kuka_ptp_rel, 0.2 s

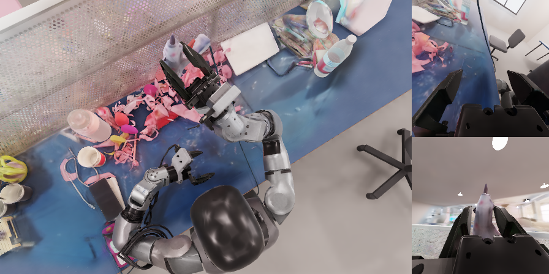R joints -103 -41 13 -12 64 34 -38, 330 -39 599, 71 27 65, 34 -94 2, 37. L joints -52 57 -32 -26 -76 49 -34, 194 -24 176, -14 -92 -36, -93 0 36, 82. Camera 116 16 952, 20 -10 -98, -47 -88 0

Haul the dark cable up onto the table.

R: PTP_REL {A1 -5.61, A2 2.37, A3 -1.98, A4 4.75, A5 -4.41, A6 1.38, A7 3.50}
R: GRIP(0.0)
L: PTP_REL {A1 -2.68, A2 -8.04, A3 -2.28, A4 4.47, A5 -2.83, A6 3.71, A7 6.31}
